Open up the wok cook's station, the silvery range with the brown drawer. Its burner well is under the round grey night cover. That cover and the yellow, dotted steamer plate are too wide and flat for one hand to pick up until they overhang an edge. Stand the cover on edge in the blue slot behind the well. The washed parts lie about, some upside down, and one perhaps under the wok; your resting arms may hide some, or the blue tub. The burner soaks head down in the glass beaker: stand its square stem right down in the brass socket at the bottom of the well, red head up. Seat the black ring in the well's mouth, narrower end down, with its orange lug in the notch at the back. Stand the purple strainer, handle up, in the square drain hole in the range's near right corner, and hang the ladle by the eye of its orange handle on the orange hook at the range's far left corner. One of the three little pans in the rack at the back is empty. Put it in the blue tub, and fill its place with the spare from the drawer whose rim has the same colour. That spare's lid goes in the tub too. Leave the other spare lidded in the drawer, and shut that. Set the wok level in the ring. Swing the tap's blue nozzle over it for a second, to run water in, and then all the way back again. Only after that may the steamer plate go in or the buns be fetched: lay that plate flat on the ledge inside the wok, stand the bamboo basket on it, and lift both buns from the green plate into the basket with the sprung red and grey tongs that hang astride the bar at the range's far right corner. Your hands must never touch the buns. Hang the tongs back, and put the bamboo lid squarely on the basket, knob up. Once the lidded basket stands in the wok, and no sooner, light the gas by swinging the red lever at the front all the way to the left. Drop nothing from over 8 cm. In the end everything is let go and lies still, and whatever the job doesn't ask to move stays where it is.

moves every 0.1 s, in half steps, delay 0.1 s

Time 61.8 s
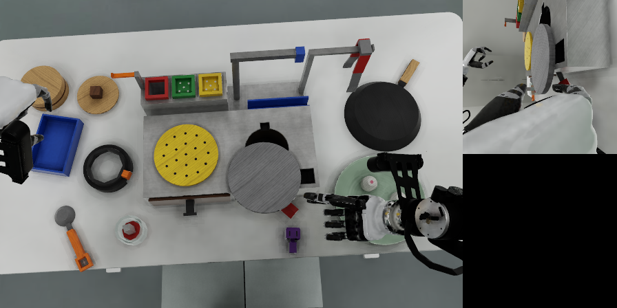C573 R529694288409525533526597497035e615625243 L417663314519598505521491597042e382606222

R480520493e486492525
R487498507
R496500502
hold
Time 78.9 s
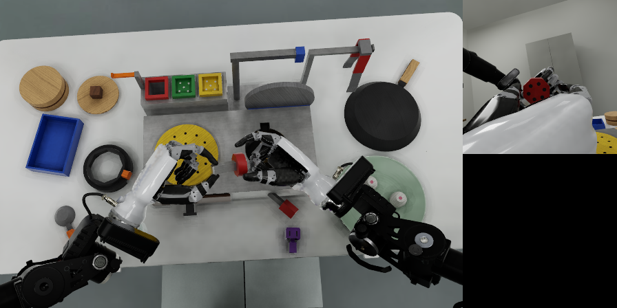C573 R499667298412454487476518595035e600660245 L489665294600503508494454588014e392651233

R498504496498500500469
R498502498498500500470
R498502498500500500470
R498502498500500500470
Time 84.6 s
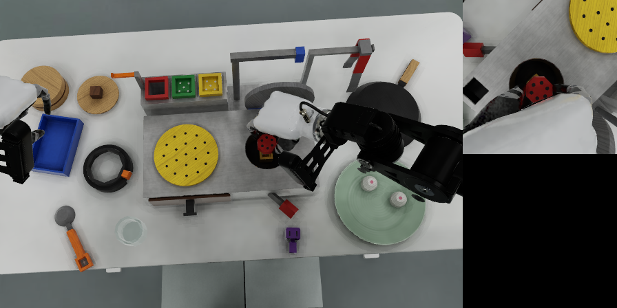C573 R510694314478597485425494566035e594627266 L417663314518598505521491597028e381612223

R500504496
R502504494
R504504494
R506506496
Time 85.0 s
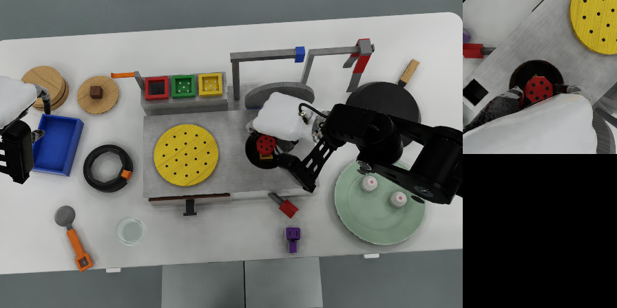C573 R510694314478597485425493566035e594627266 L417663314518598505521491597028e381612223

R506506500
R504504502
R504502504
R500504504
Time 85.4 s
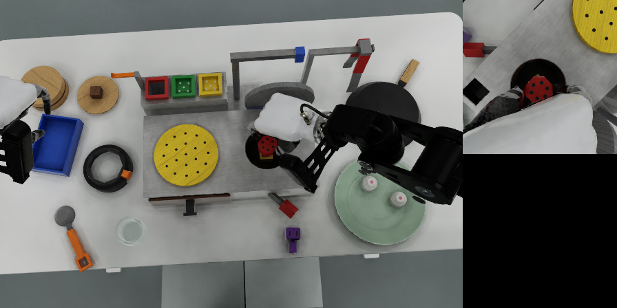C573 R511695314478596485425494566035e594627266 L417663314518598505521491597028e381612223

R498504504
R498504502
hold
R500506502
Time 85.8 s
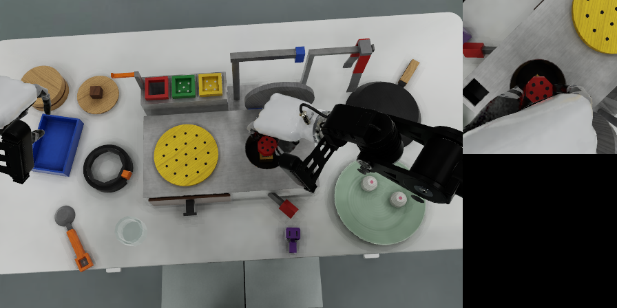C573 R510695314479596484425494566035e594628266 L417663314518598505521491597028e381612223

R500510500
R500516500
R500520502
R500516502
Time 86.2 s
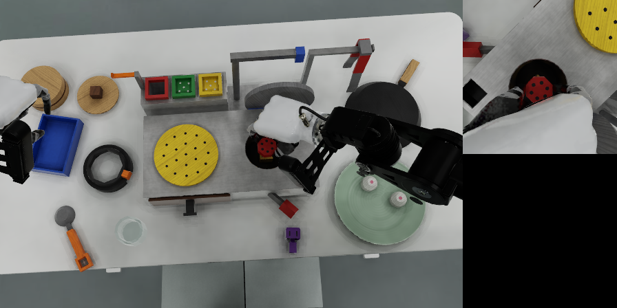C573 R510698314479596485425494566035e594629266 L417663314518598505521491597028e381612223

R500512502
R500506502500500502518
R500502500500500502518
R500500500502500500513
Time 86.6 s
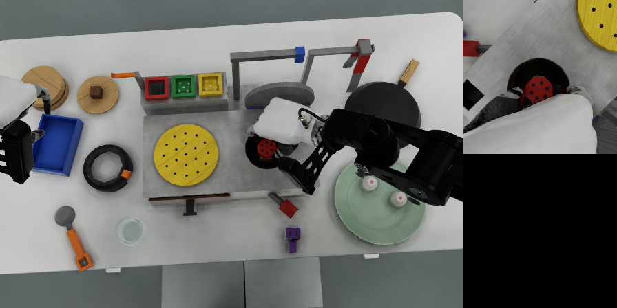C573 R510699314478596484425494566040e593630267 L417663314518598505521491597028e381612223

R500500500502500500505
hold
hold
hold
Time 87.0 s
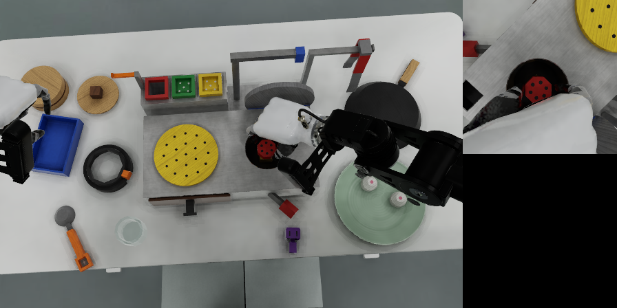C573 R510699314478596485425493566042e593630266 L417663314518598505521491597028e381613223

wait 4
R502490500 L504522500500500494495
R502480502 L510542503503500488495
R508462505 L514578499503502480495
R514450507500502500500 L518600499506502472500
R544446507502510498500 L519618493504502470500
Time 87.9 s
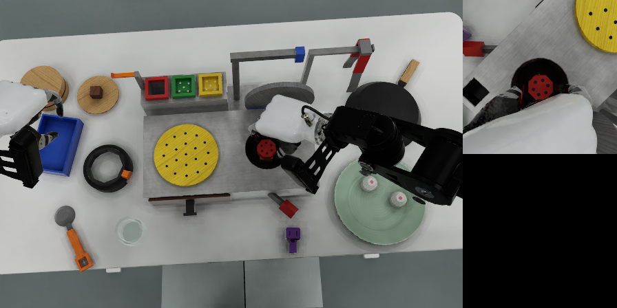C573 R512695314478596484425494566042e595627265 L420672316530595510521483596027e381616223

R568448507504518498500 L521620493506502470500
R598448507504526496500 L522616496506502472495
R614448504504530496500 L522612496504504472495
R622448505504532496500 L518582495501502480500
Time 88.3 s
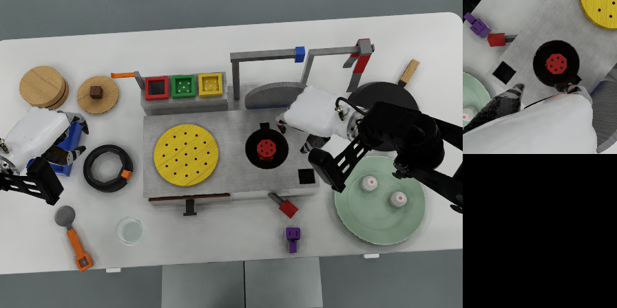C573 R526685314478597488434494575042e604621257 L424693317549586515519473594021e382627225

R624448505504534496500 L512556495501500488500
R624446505506534496500 L506524498500500494500
R622446503506532496500 L500512498
R620448502504532496500
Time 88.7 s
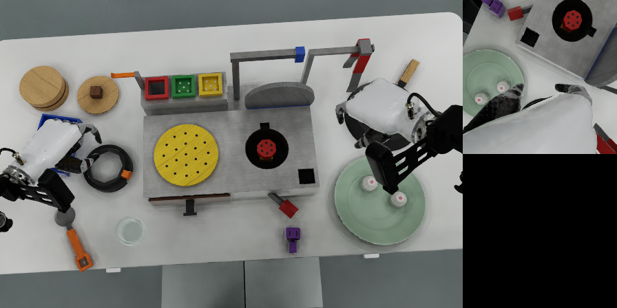C573 R549676314479598496452493587042e615614242 L426703316555582516517470594020e384635227

R616448502504532496500
R614450500504530496500
R612450500504530496500
R584462502504522498500
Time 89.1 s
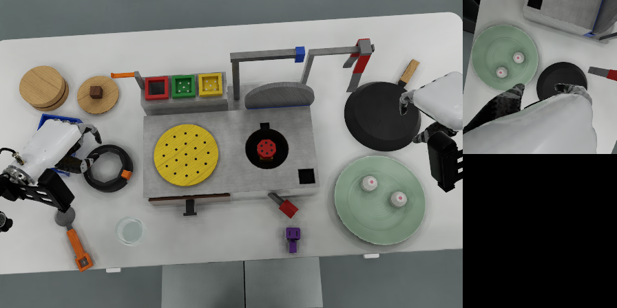C573 R572666313481598502471493595042e619609228 L426703316555582515517471594020e384635228

R554472502504514498500
R526486502502506500500
R510492503
R500496502
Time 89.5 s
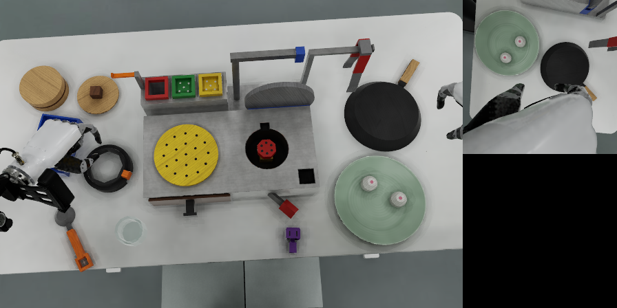C573 R582662313482598505479491597042e620608222 L426703316555582515517471594020e384635228

hold
hold
L506506500
L512514503
L516522503
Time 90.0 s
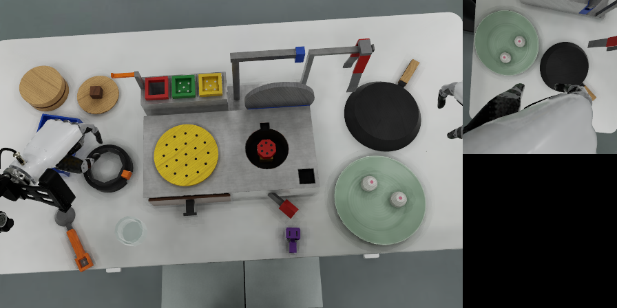C573 R582662313482598505480491597042e620608222 L427704316555582515517471594020e384636228

L518528503500502498500
L518526503
L516524501
L510516501
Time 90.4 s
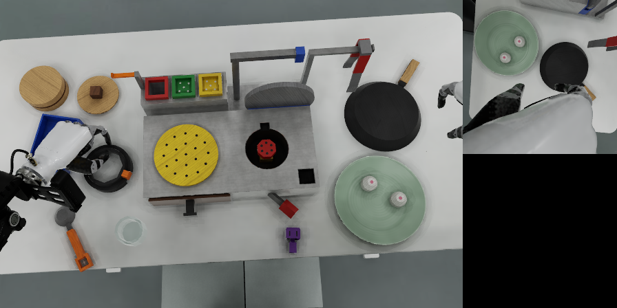C573 R582662314482598505480491597043e620608222 L430708317556581515518470594020e386639230

L506512500
L502506502500500502482
L500502500500500502482
hold
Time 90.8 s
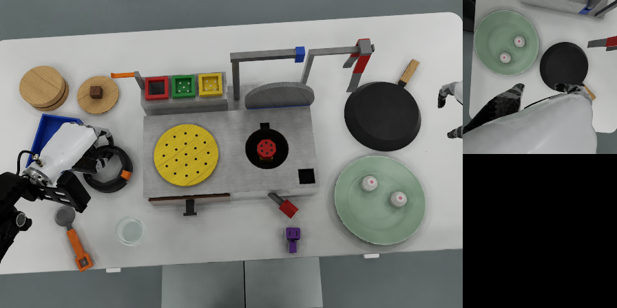C573 R582662314482598505480491597043e620608222 L431710317556581515518470594008e386641231

hold
hold
L500488500
L500476500
L498460502
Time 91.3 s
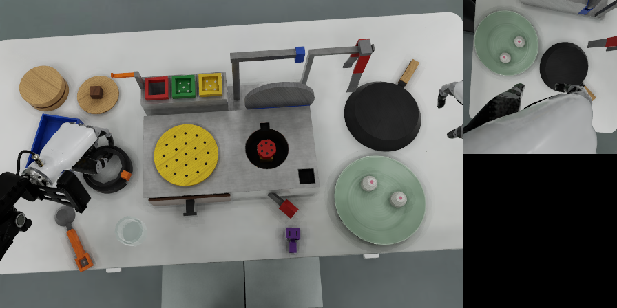C573 R582662314482598505480491597043e620608222 L432709317556582514518471594008e386639230

L498450504
L498458504
L498470504
L498484502
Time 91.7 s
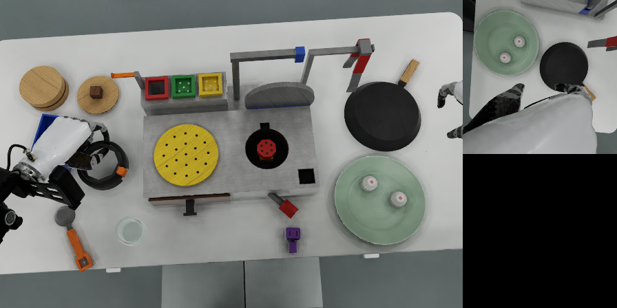C573 R582662314482598505480491597043e620608222 L431701317556582514518471594008e384635229

L500492502
hold
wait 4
R477500490502494506496 L504490494491492485496
R451500483505488512500 L509482489480486473496
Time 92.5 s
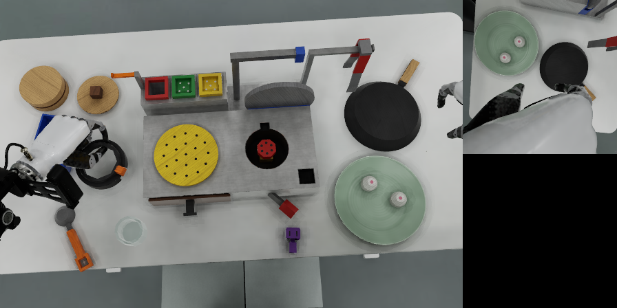C573 R580662313480598506478490597043e620608221 L432699317559579514514472595008e384634228

R422502468511478519500 L518476475467482460496
R401504459512472525500 L526466470460480447496
R393506452510472527495 L533460464456480441496
R391506452512472527495 L537456462456482439496
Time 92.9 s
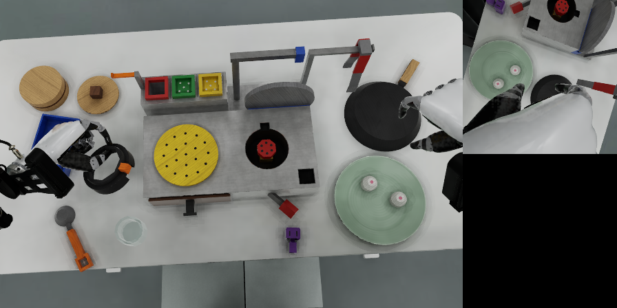C573 R560661307462592510464476590042e620608220 L438692312584555506494499600008e382632225

R389506452512470527495 L543456459456484437496
R387508452510468527500 L547456457456486437496
R383508454512466529500 L549456453456490437496
R381508452512466529500 L549456453456490437496
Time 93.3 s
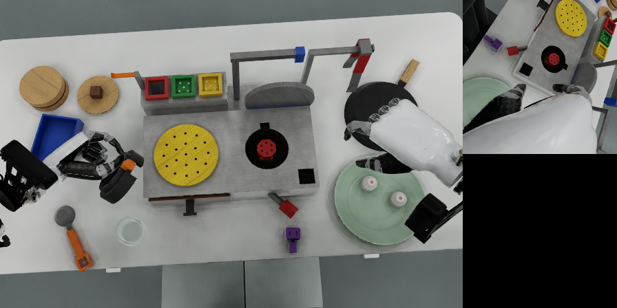C573 R540660299445583510453460579036e620611224 L446682305598517504491530595008e381632222

R379510449510468529494 L549460453456492439496
R379508451510468529493 L550462451458494439496
R377506451510466529494 L547462453458494437496
R377506451512466529500 L548464451454494435496
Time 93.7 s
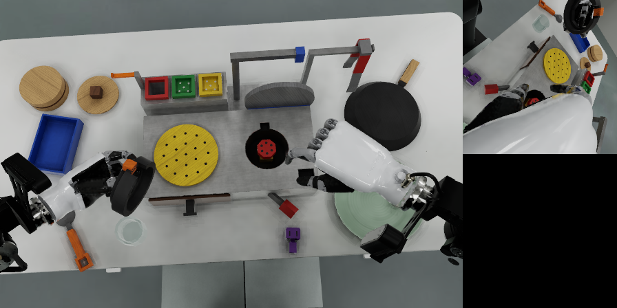C573 R513660290426568502446440559027e616622239 L458671295594468514509561579008e381633218

R377506451512466531500 L543468457456492435496
R377506451510466531500 L539468461460492435496
R379504449510468529500e426612555 L526478472471494452496
R383502450510468527500e417614538 L517488481480496469496
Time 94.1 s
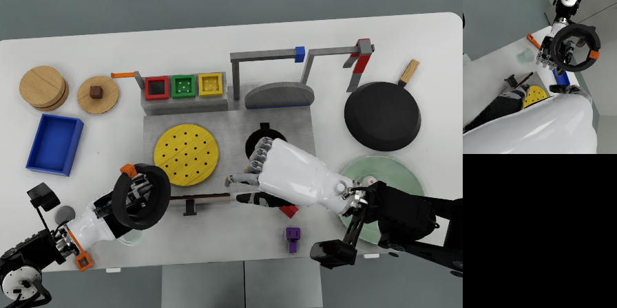C573 R490660282415552491449423539026e605638253 L465664288571438532535571561008e382637216

R415510460505476520500 L507494492491496483496
R444504474503484514500 L504500494498498494496
R473500488502494506500
R490502493e493522491
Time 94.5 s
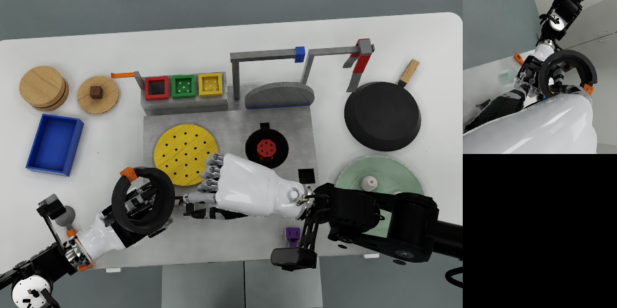C573 R477661276412543482453417531026e595651258 L466663287566434535539570560008e382639215

Re501516488
R500506496
R500502496
hold
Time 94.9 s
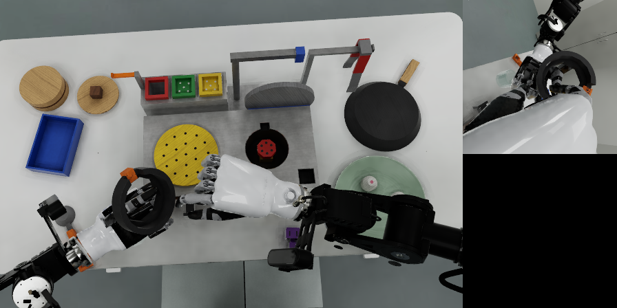C573 R477661276412543482453417531026e594653257 L466663287566434535539570559008e382639215

hold
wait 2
R492506499
R484508499502498500500
R474512496
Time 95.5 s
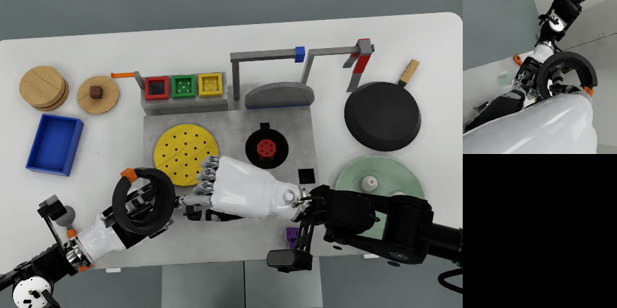C573 R476661276412543482453417531026e594654257 L466663287566434535539570559008e382639215

R468516494502496502500e469546488
R468514494e469550482
R473518490
R480506493
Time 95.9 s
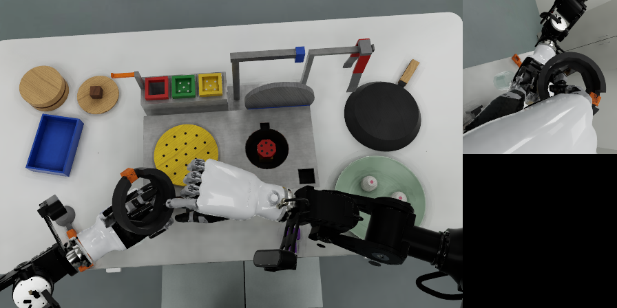C573 R470665275412543481453417529026e588660256 L466663287566434535539570559008e382639215

R488502497
R494502498500500500477e493518487
R496502500500500500477e495518488
hold
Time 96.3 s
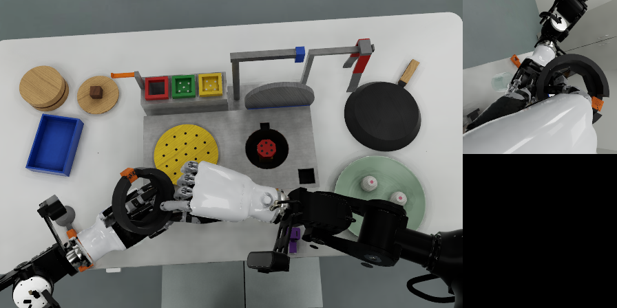C573 R469665275412543482453416529009e587663255 L466663287566434535539571559008e382639215

hold
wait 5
L500498500500502500521
L500498500500502500521
L500498500500500500511
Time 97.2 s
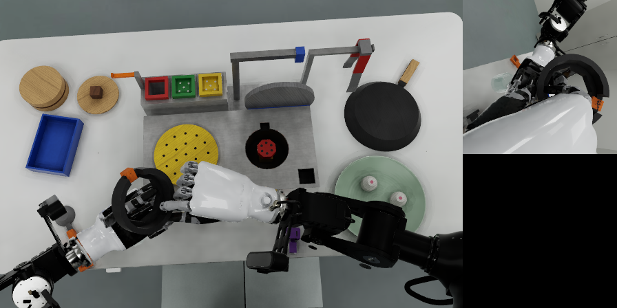C573 R469665275412543481453416529009e586663254 L466663287566434535539571559013e382639215

hold
hold
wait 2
L492508497
L484516493
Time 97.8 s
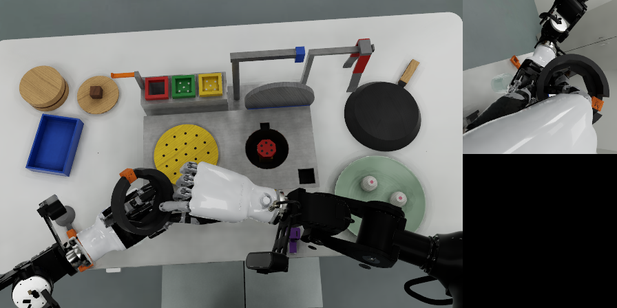C573 R469665275412543481453416529009e586663254 L466663287566434535539570559018e382639215

L475524490502502504500
L469530488502502506500
R521512512493506489497e519506481 L462522501510508523500
R542522525487512481497e540494477 L459512513521512540500
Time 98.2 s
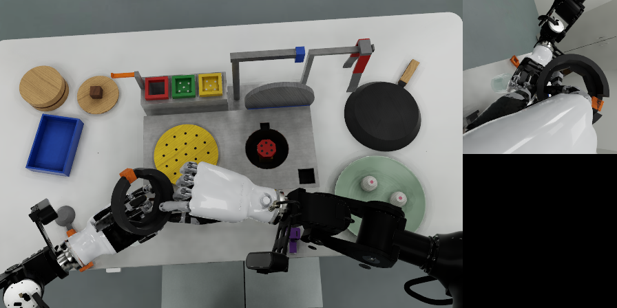C573 R470665276413545482451418531009e589662253 L460669284572438531536571560018e381636214

R573542541478524468497 L452496529532516554500
R594552557471530458497 L452490533536522561500
R604554561471532456497 L451486539538522561500
R604552561473532456497 L453484539538520561500
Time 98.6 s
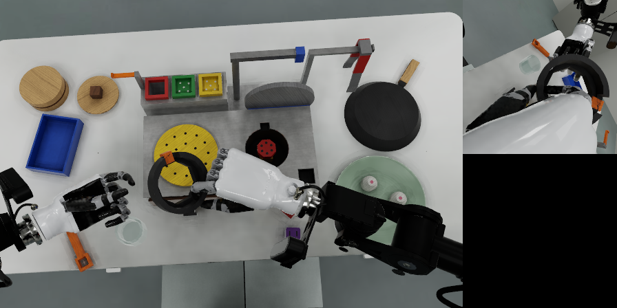C573 R486675285424563486441441555009e599656249 L450669290595469506517566573018e380628216

R602550561473532454497 L453484539538520561500
R602548563473530454497 L453484539540522563500
R598544561475530456497 L453484539540522563500
R596544563477530458497 L455480539538522561500
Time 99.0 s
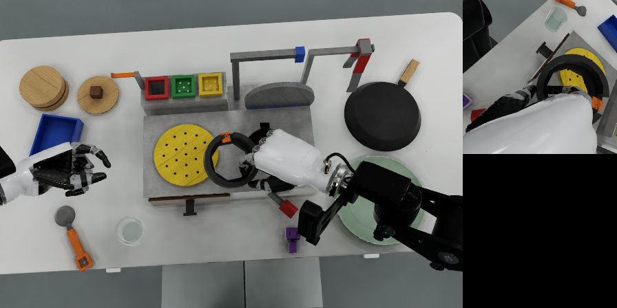C573 R506686297445582484442476578009e606647249 L441668297598516488503549587018e380622219

R567530547484522471497 L457480539538522561500
R542514533491514481497 L457482537538522561500
R519504515497506492497 L457482537538522561500
R505498508 L459482537538524563500
